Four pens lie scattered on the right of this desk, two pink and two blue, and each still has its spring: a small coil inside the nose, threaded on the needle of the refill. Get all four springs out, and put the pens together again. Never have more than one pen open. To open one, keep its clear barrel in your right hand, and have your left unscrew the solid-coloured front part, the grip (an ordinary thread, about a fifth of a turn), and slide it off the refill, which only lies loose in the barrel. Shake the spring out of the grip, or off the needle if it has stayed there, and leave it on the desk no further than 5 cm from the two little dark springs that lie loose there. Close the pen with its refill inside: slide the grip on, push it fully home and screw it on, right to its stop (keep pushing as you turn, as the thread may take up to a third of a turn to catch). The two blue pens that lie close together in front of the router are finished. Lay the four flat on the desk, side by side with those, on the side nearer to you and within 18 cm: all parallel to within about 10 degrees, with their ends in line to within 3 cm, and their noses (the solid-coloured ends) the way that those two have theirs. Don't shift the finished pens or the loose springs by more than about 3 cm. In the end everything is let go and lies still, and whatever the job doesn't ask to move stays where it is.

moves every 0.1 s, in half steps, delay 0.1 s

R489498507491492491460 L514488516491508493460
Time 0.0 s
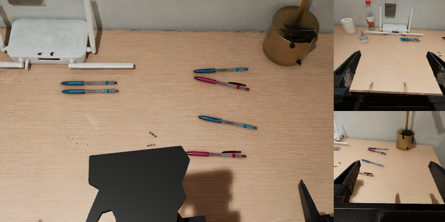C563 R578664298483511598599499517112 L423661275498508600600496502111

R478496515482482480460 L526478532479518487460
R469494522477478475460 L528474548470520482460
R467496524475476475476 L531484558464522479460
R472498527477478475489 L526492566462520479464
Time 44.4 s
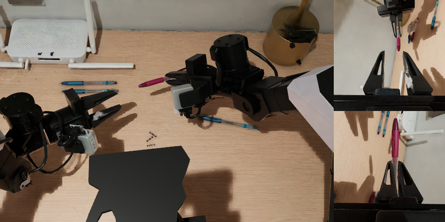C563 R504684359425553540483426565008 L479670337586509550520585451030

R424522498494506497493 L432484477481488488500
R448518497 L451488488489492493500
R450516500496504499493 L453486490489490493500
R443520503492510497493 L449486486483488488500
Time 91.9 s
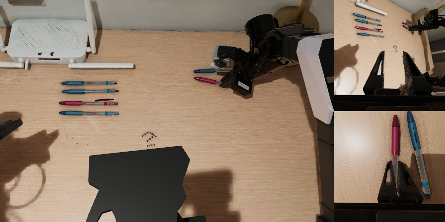C563 R541714373451587511521499598009 L439661323557543570573434481030

R481436494524488505493 L582526524501514494500
R475442487523486507493 L586526525501514494500
R479460487516490504493 L562522516499512496500
R476468483516490504493 L563524514497512496500
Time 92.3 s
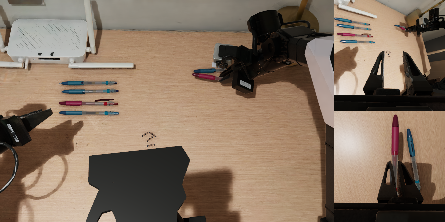C563 R538704371448583518514487598009 L452664328563539568569432475030

R467468478522488505493 L568522521499508494500
R460468469522486505493 L579522526503510494500
R470470480516490504493 L561522516501510496500
R472470480518490504493 L562522516499510496500
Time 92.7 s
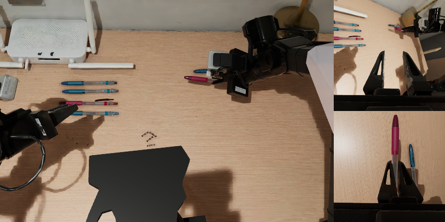C563 R532700366444579523507477597008 L463666332566536566566430472030

R468466480522486505493 L568520523501508496500
R462462469524484505493 L579520528502510496500
R472468482516490504493 L559524515498508498500
R480462485518490504493 L559524515499510496500
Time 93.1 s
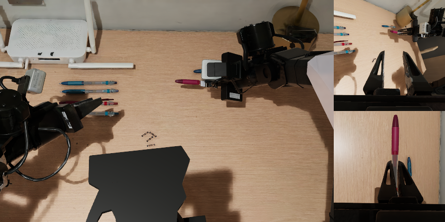C563 R526695362439575528500466594008 L473668337570532564563429468030

R481452490526486505493 L566522522503510494500
R481452488524486505493 L563518524502508496500
R485450492527484507493 L566526520501510496500
R489450495531480508493 L570524523503512492500
